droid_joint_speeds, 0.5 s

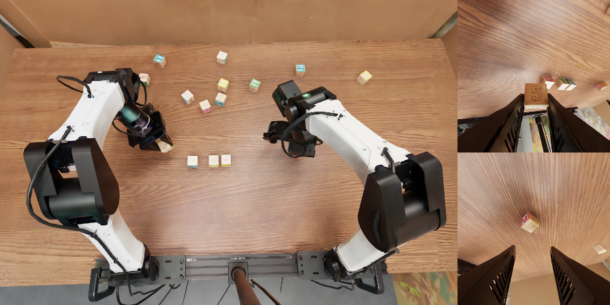R joints 20 106 76 -65 18 -53, 323 -194 94, 7 -32 -95, 96 -25 15, 55. L joints 3 116 88 -75 19 -18, 334 211 95, -19 -35 -92, 41 -88 25, 30. Camera 66 33 790, 32 -1 -95, -3 -100 0

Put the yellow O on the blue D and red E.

[-0.15, -0.05, 0.00, 0.00, -0.27, 0.49, 0.40, -0.06, -0.26, -0.36, 0.37, 0.16, 0.49, 0.80]
